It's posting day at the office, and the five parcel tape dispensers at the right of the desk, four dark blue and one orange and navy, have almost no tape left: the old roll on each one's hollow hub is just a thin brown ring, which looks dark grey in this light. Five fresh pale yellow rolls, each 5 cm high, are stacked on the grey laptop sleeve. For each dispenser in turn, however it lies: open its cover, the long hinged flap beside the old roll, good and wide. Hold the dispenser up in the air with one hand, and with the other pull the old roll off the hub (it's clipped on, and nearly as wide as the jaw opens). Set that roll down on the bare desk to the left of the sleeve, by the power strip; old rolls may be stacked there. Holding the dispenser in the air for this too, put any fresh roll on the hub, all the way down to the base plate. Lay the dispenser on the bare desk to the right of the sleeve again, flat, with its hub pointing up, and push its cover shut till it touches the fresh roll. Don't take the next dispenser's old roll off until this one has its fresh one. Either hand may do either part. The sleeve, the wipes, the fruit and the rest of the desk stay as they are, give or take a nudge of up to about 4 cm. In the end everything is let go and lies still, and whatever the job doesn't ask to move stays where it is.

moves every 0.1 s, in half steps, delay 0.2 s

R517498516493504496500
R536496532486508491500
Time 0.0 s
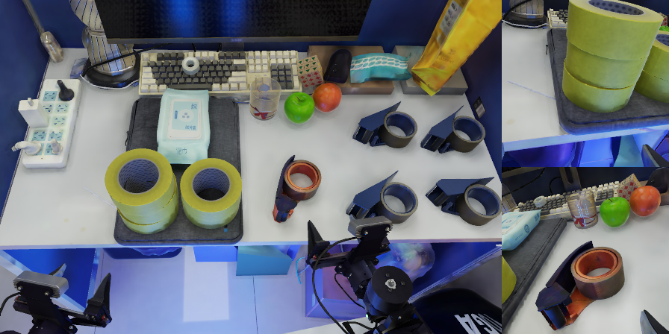C559 R550682327467518593593526528088 L438685302524524594597484479088

R544484546484508489500
R541480549486504489500
R542484553488502489460
R542486553490502490460
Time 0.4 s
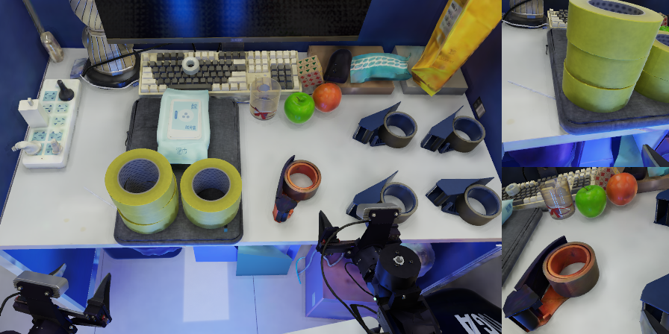C559 R559682335477532592596523517088 L438685302524524594597484479088

R542488555492502490460
R541488557492502490460
R543490558491500492460
R543492558491500492471
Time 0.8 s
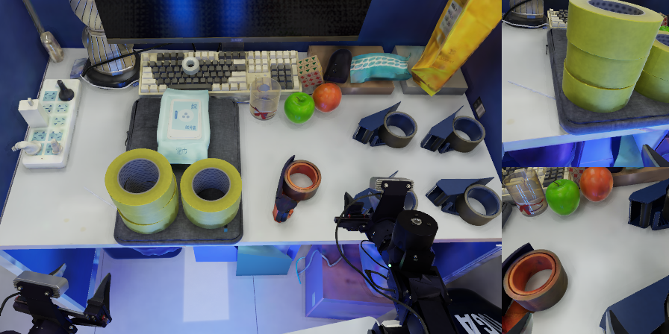C559 R569682345482543589598519510029 L438685302524524594597484479088

R541496559493500493489
R541498559493500493500
R541498559493500493500
R541498559493500493500
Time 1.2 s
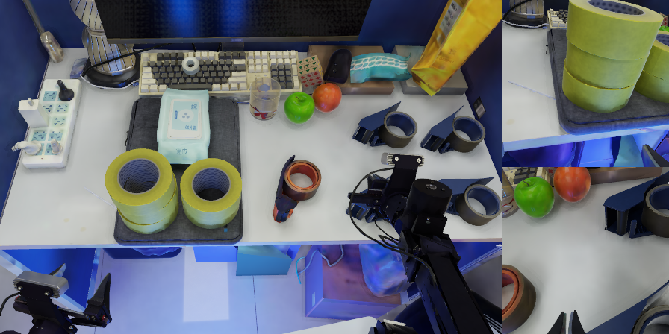C559 R577683356486550585599515507000 L438685302524524594597484479088

R541502557491500494500
R541504557489500494500
R539506557489500494500
R540508555489500496500
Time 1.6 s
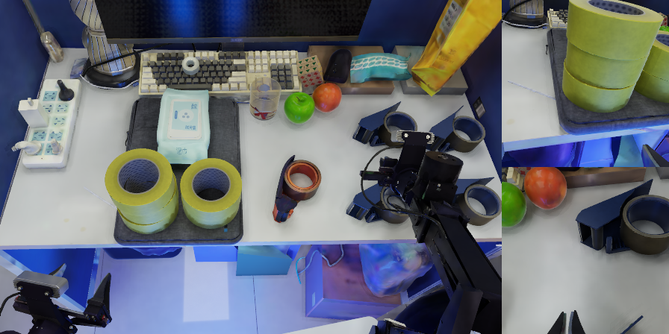C559 R586684368490556582599511504000 L438685302524524594597484479088

R542510553489502496500
R544510556489502494500
R544510556487502493500
R544510556487502493500
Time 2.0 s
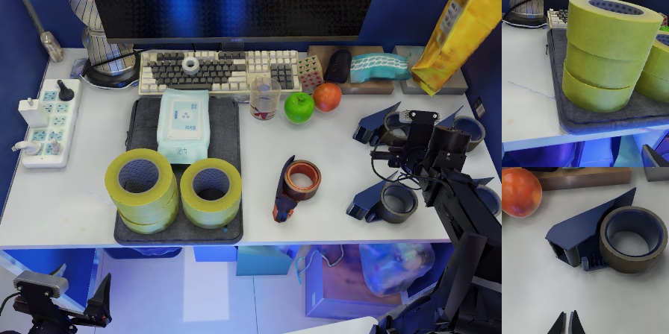C559 R594685379493562578600509502000 L438685302524524594597484479088

R544510554487502493500
R541512549487502493500
R529508530491502496500
R523506525493502496500
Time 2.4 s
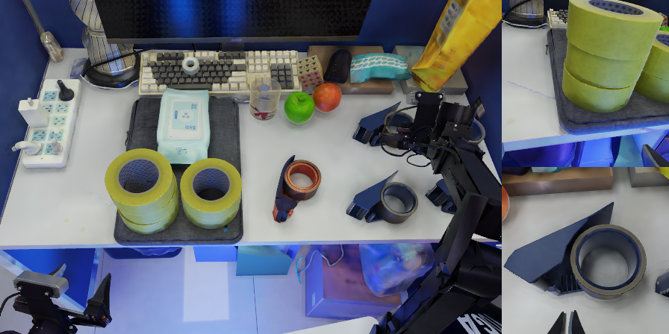C559 R602688390497568573600505500000 L438685302524524594597484479088

R523504527493502496500
R523504527493502496500
R520504520492502498500
R512502511
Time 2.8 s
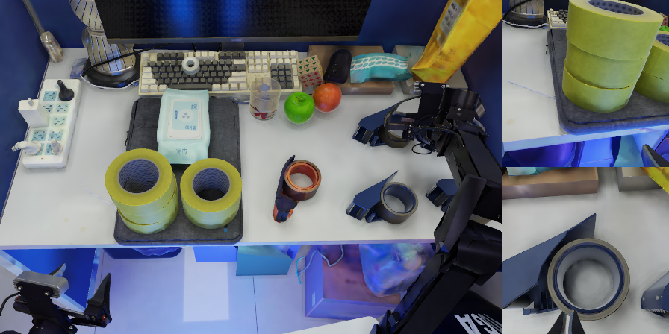C559 R606689396499571570600503498000 L438685302524524594597484479088

R511502508
R510500510498500498500
R512500513
R510500512496500497500
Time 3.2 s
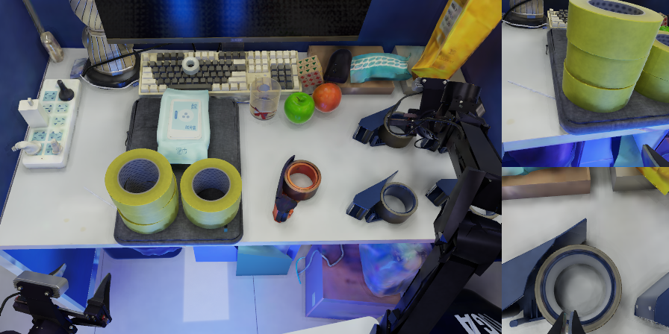C559 R608690398500573568600503497000 L438685302524524594597484479088

R510500512
R510500510
R507498506496500499500
R505498503
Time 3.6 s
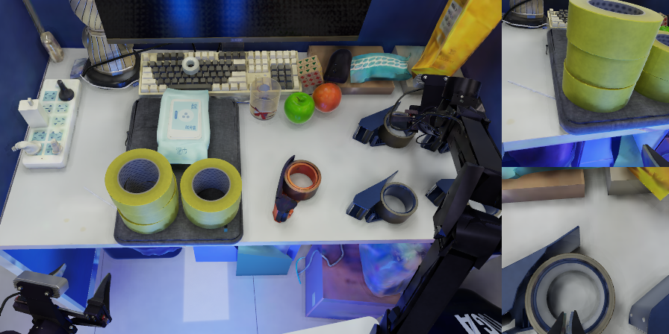C559 R610690401501574567600502497000 L438685302524524594597484479088

R502496500
hold
hold
hold
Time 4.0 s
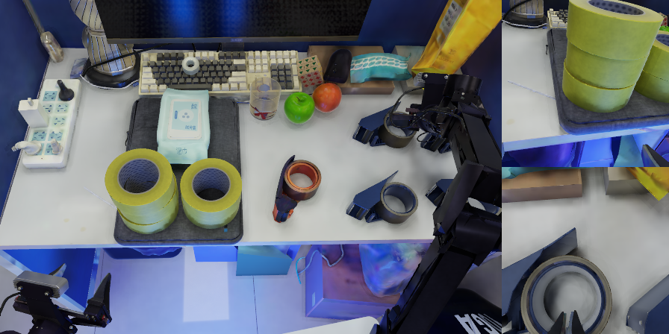C559 R610690401501575566600502497000 L438685302524524594597484479088

hold
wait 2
R502504523
R503510546
R500518559500498500500
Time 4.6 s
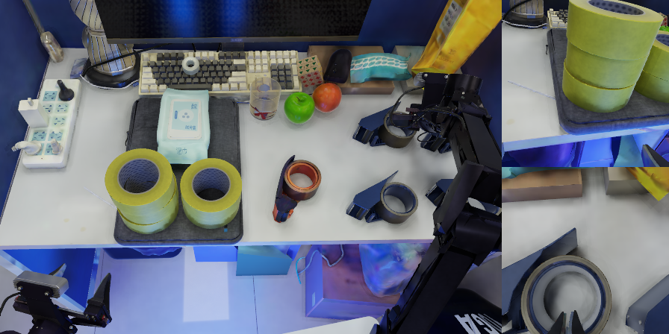C559 R611690402501575566600501497000 L438685302524524594597484479088

R498524561
R495530556
R497538546
R497542526
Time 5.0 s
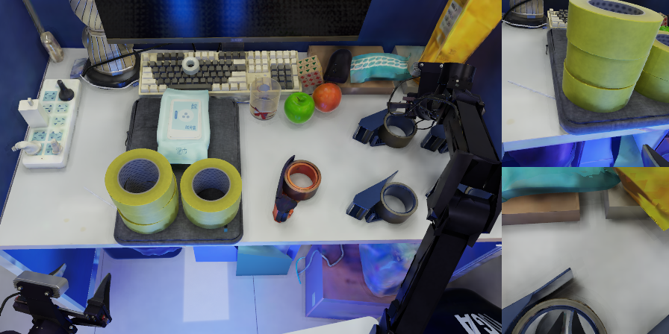C559 R611694414501574567600500499000 L438685302524524594597484479088

R500542512
R496534511502498500500
R489534514
R470522527502490500500
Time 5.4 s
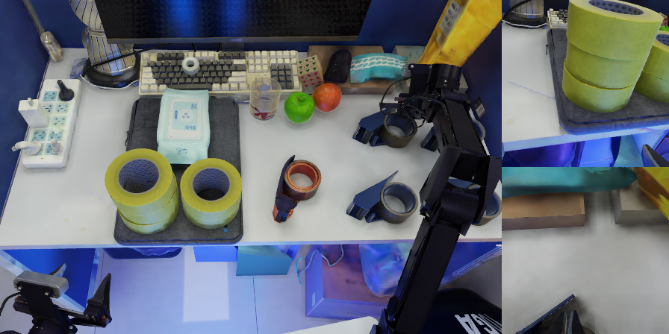C559 R611701418500575566600500499000 L438685302524524594597484479088

R455510540502484500500
R437506538500478502500
R432502533500476502500
R432500525500476502500
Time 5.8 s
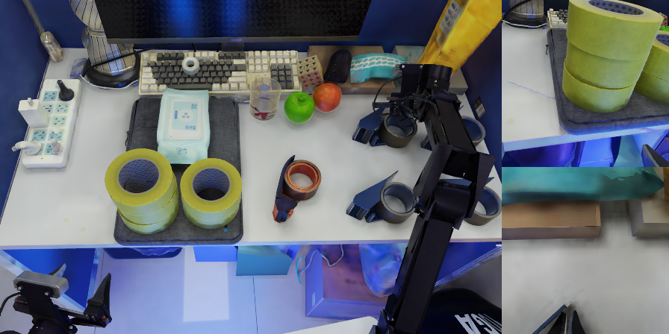C559 R605704424496575566600500506000 L438685302524524594597484479088

R431502519500478502500
R436502512500480502500
R444502507500482502500
R469472500500488502500
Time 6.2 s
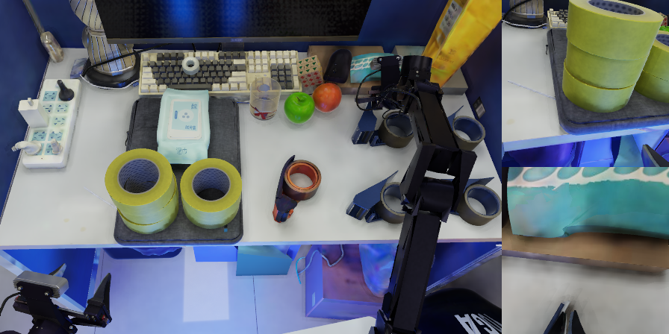C559 R592704428487575565598500520000 L438685302524524594597484479088

R493442494499494504500
R506438471505498505500
R507446446509500504500
R501460437516498503500
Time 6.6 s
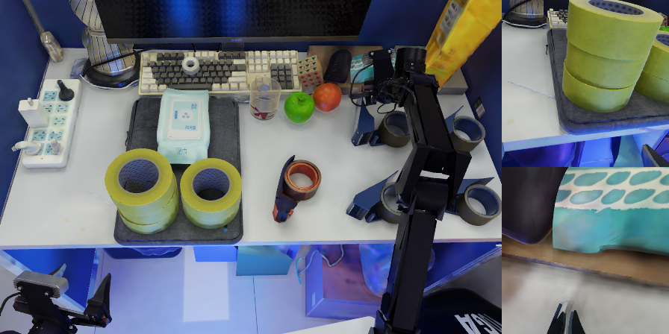C559 R589699426483575564597501524000 L438685302524524594597484479088

R496468440518498504500
R492478439518498504540
R492478439518498504540
R490476439520498504540
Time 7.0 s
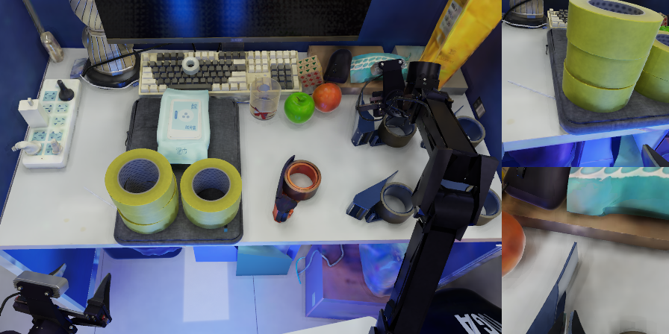C559 R590695412482571568597501524009 L438685302524524594597484479088

R490474441519498506531
R493478464513498505518
R491476472514498503507
R490476469514498503500
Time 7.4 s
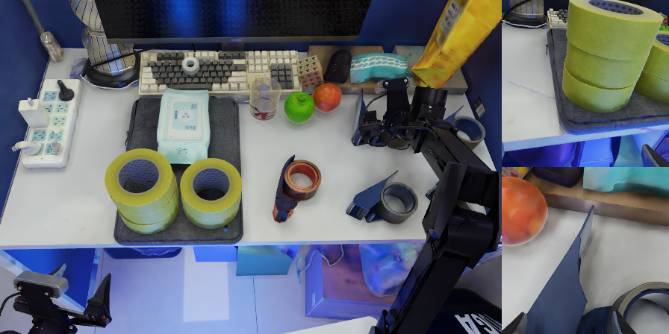C559 R589693401481565574597501525058 L438685302524524594597484479088

R490476469513498505500
R492476478511500504500
R494484489507500504500
R494478480509500504500
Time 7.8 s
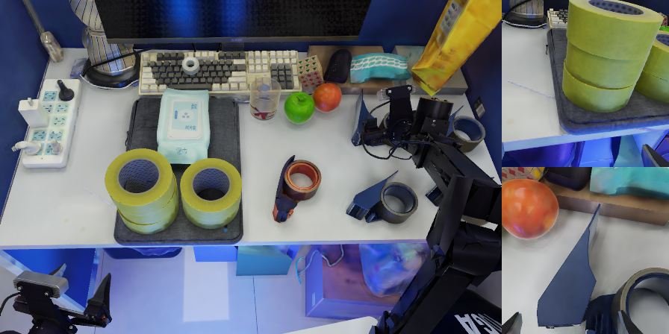C559 R587690395480560577597500525059 L438685302524524594597484479088

R490472467513498505500
R493474476511498504500
R495484495507498504500
R496494499
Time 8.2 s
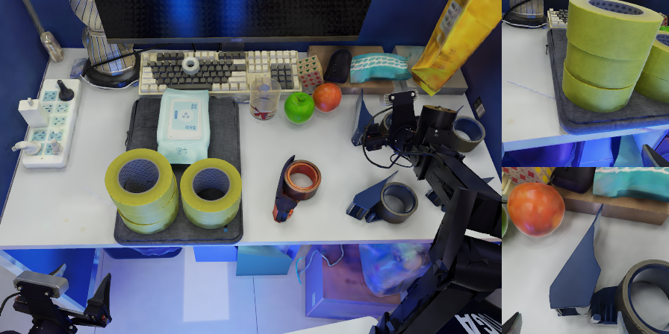C559 R587686391480556580597499525059 L438685302524524594597484479088

R496496499
R496496499
R496496499
R496496499
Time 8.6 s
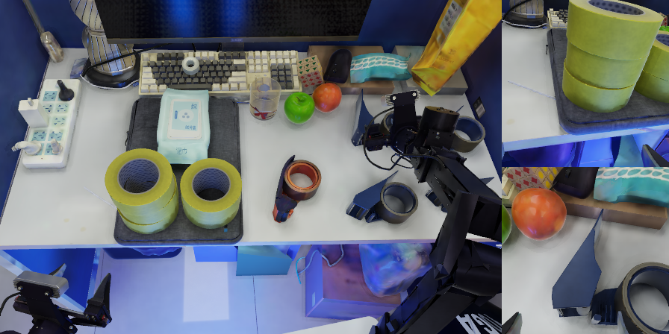C559 R587686391479555581597500525059 L438685302524524594597484479088

hold
hold
hold
hold
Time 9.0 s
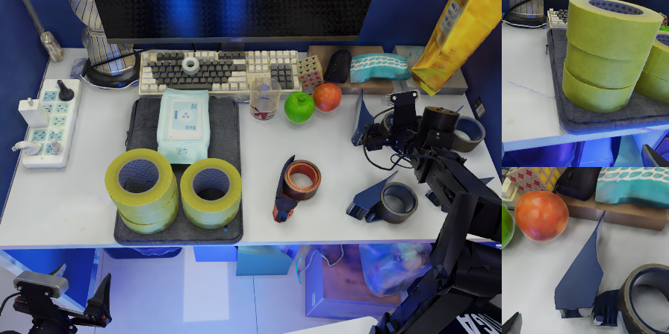C559 R586686391479555581597500525059 L438685302524524594597484479088

hold
R498526508500498500500
R495550515500494500500
R492566519498494502500
R492558519500494500500
R494544517
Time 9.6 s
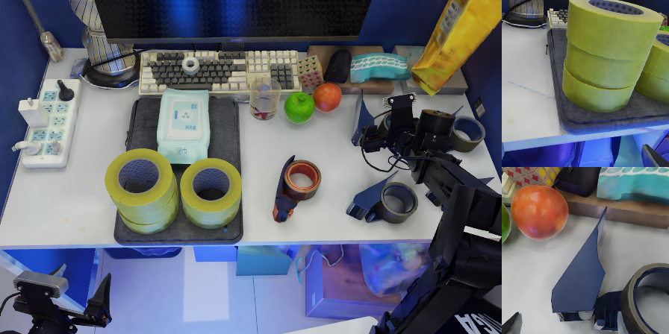C559 R586693393477555580596502527059 L438685302524524594597484479088

R496526511
R496520511
R495522513
R495524513
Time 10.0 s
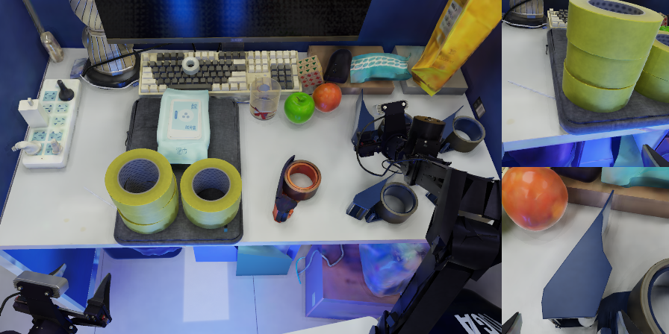C559 R585698395476554581596501528059 L438685302524524594597484479088

R498518512
R500514512
R500514512
R500516512
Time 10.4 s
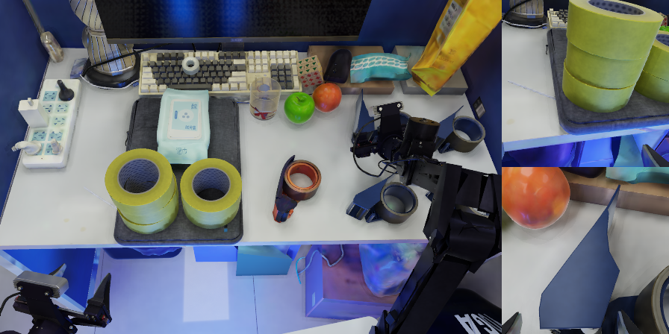C559 R584702397475554580596501529059 L438685302524524594597484479088

R500516512
R502514509
R503508505498502498460
R503504505498502498460
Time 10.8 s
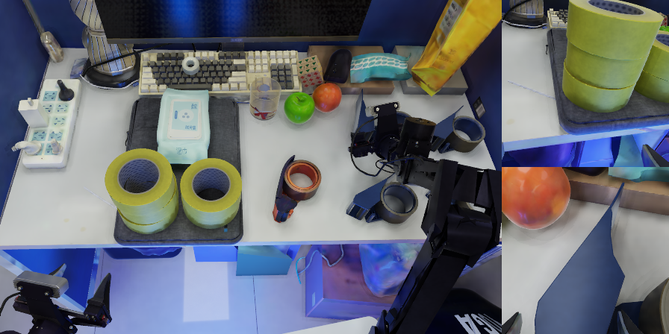C559 R584704398475554580596501529059 L438685302524524594597484479088

R502504502498502500460
R502506502498500500460
R502506502498500500460
R500506500498500500460
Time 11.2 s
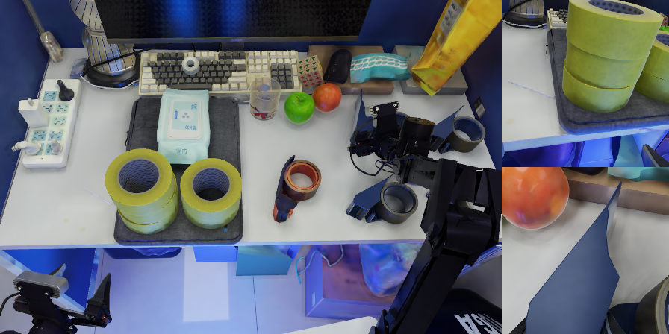C559 R584704399475554580596501529041 L438685302524524594597484479088

R500504498
R500504498
R500504498
R500504498
R500504498
R500504498
hold
R502504498
R502504498
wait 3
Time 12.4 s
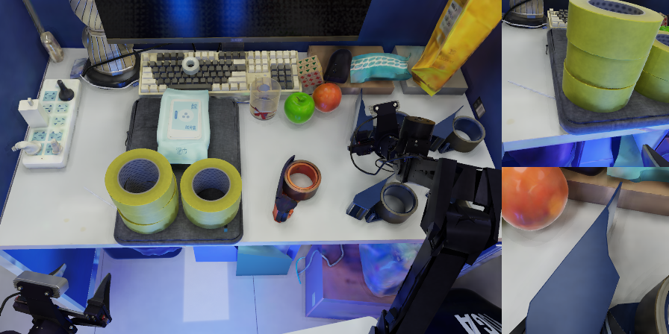C559 R584704399475554580596501529041 L438685302524524594597484479088

R500490498504500501490
R501478496506500501490
R498458489515498505490
R499438485525496507490
R491424474525482507490
R484412466524470503490
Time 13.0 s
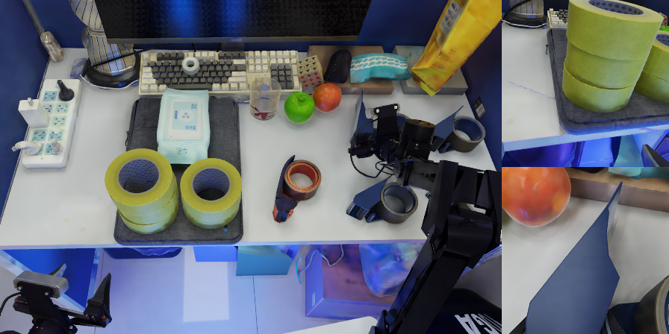C559 R584703395474552581596503529041 L438685302524524594597484479088

R474414458520462500490
R470426449515460497490
R464436446513458498490
R462438443513458498490
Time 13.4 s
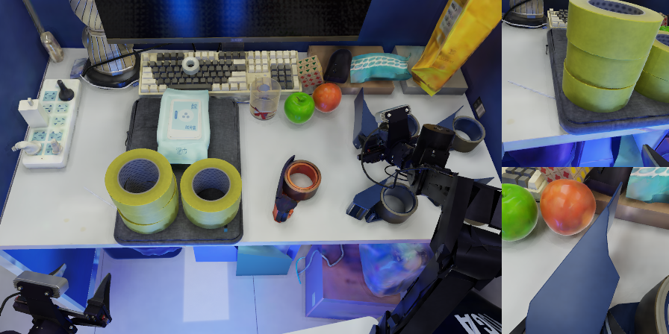C559 R581692387459547578590504544041 L438685302524524594597484479088

R459442443513458498490
R456442444513458498490
R452444445515458499490
R450444445515458499490
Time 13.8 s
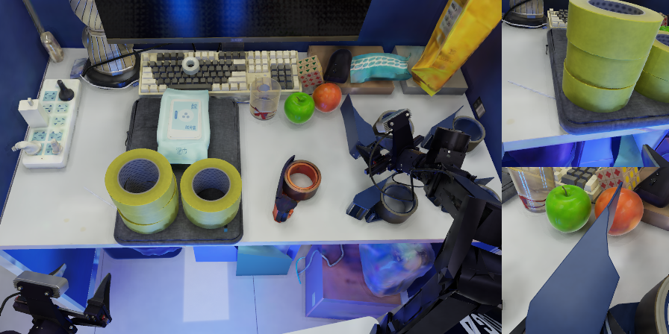C559 R575686376443547567578504563041 L438685302524524594597484479088

R448448445514458501490 L505494505500506502500
R446450444514460503490 L508488510497510505500
R442454445514460503490 L518468520498522510500
R439454447516460503490 L523456525500528512500
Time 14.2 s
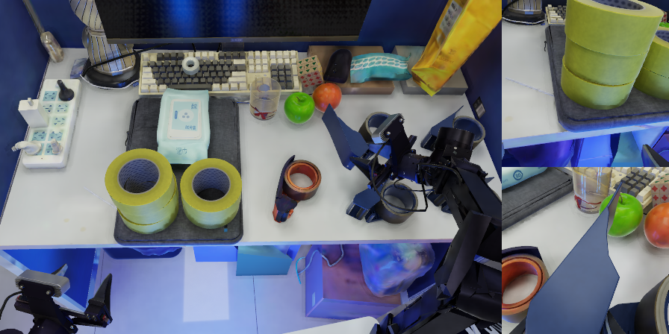C559 R568681365430547554562503578041 L439685302526527593596485477088

R435454446515460505490 L532448533499536514500
R437454447515460507490 L538448536497538516500
R435456448513462507490 L541450539497538516500
R435458450513462507490 L541456537494536517500
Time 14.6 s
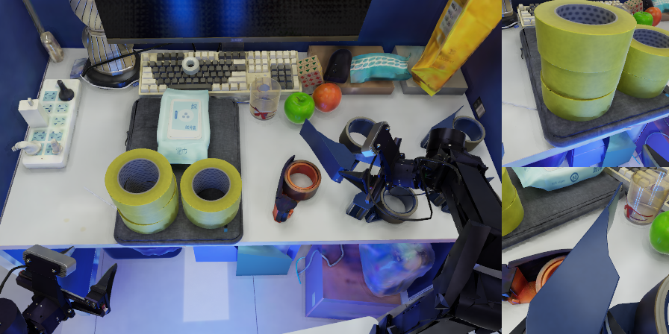C559 R558678355420547537543502590041 L444677308541533585591491459088

R434460452513464509490 L541458537495534515500
R436460454512466511490 L543460537495534515500
R433460456512466511490 L544462535493534515500
R431460457512466511490 L544462535493534515500
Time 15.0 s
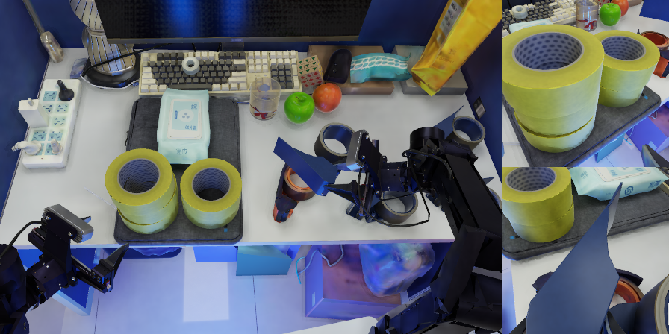C559 R547675345414548519522501597041 L451669317554541574581497442088

R431462457510466510490 L544464533493534513500
R433464460510468510490 L547466532493534513500
R433466460508468510490 L549468532493534513500
R432468462508468510490 L549468530493534513500
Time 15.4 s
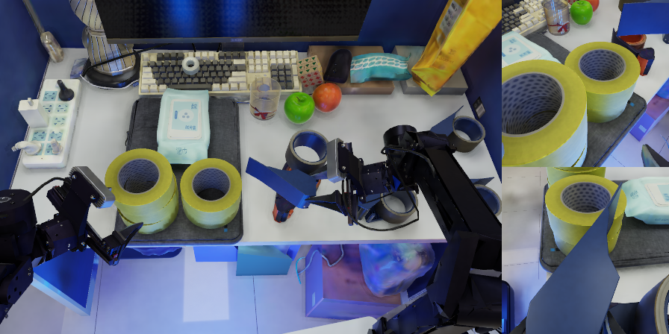C559 R535672337412548501500500600041 L459661325564548560568501427088

R434470462506468509490 L549470528491536514500
R434474464504470509490 L552470527491538514500
R432474464504470509490 L553476521491540514500
R432474464504468509490 L554480517491542514500
